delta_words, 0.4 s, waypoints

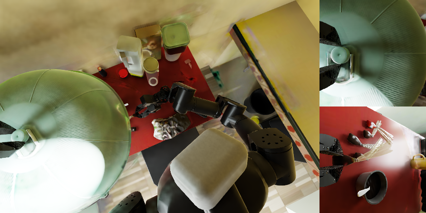R -133 897 130, -69 65 -31, -38 3 92, 18. L -382 412 -4, 3 100 2, 66 0 -75, 37. Camera 958, 0 98 19, 100 0 0

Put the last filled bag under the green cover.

R left 25 up 6 near 30 tipaway 2 ccw 4 close 18 L right 0 tipaway 0 close 37
